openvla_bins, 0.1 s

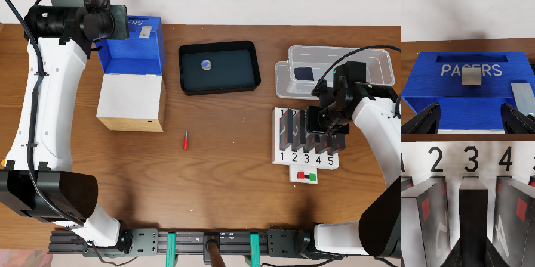R 325 -18 726, 2 20 98, 99 10 -4, 14. L -203 -266 598, 2 -44 90, 100 4 -1, 49. Camera 786, 0 -32 -95

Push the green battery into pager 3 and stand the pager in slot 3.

128 129 129 129 127 128 0 128 128 128 128 128 128 140
